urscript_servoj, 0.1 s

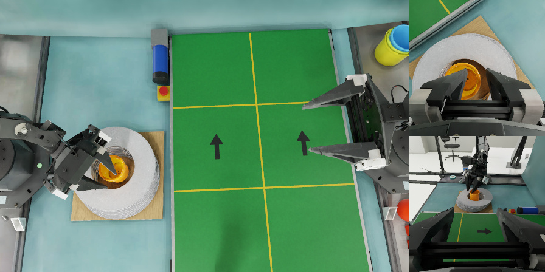R joints 1 -55 70 -3 -8 1, -7 -183 273, -3 99 -12, 100 3 2, 67. L joints 8 -23 68 -55 29 90, -45 216 79, -33 -49 -81, -81 59 -2, 29. Camera -160 -4 769, 28 0 -96, -4 -100 -1
servoj([0.0231, -0.9613, 1.2265, -0.0449, -0.1441, 0.0242]) # right
rq_move(0) # right
servoj([0.1471, -0.4080, 1.1796, -0.9650, 0.5012, 1.5741]) # left
rq_move(143) # left

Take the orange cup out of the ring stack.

servoj([0.1546, -0.4016, 1.1970, -0.9702, 0.4991, 1.5798]) # left
rq_move(144) # left
